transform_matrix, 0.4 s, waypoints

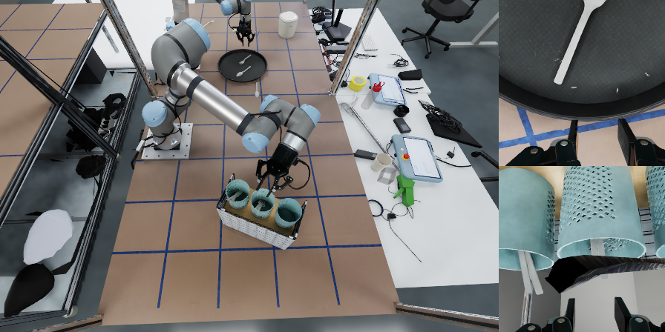R 489 -823 324, -52 -70 -48, 80 -60 0, 40. L 459 452 63, 0 0 -100, -98 21 0, 40. Camera 427 -1104 1022, 2 48 -88, 100 -4 0
right matrix: 0.287 0.802 -0.523 0.489 0.389 -0.597 -0.702 -0.823 -0.875 -0.002 -0.483 0.324; gripper: 0.040
left matrix: -0.215 -0.977 0.004 0.459 -0.977 0.215 0.002 0.452 -0.003 -0.003 -1.000 0.063; gripper: 0.040

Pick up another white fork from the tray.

right matrix: 0.287 0.802 -0.523 0.489 0.390 -0.597 -0.701 -0.823 -0.875 -0.003 -0.484 0.324
left matrix: -0.612 -0.791 -0.002 0.458 -0.791 0.612 0.002 0.366 0.000 0.003 -1.000 0.056
